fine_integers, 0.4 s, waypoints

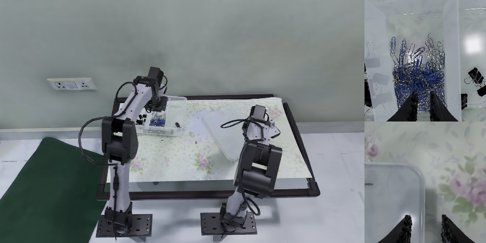R 308 -367 60, 16 -40 -90, -91 -41 2, 30. L 480 78 110, 27 -7 -96, -22 -98 1, 14. Camera -153 -37 938, 56 0 -83, -2 -100 -2
30825,-36705,5968,23906,-15367,5258,2962,48013,7796,11037,30551,-3387,4364,1377

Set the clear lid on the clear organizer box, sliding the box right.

30828,-36706,5978,23904,-15369,5276,3032,49023,2543,13789,28755,-6984,5002,3222
